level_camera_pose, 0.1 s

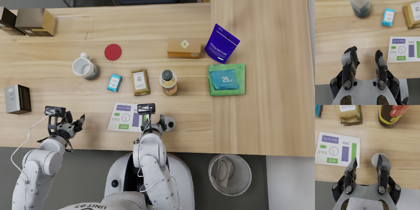R -102 861 61, -4 83 55, 100 0 7, 60. L -442 815 74, 6 71 70, 100 0 -9, 49. Camera 936, -10 98 15, 99 10 0
R475715265496583555600500507060 L389704269506571570600500491049

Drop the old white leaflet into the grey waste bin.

R469717267496584554600501507059 L382702269507570571600500490050
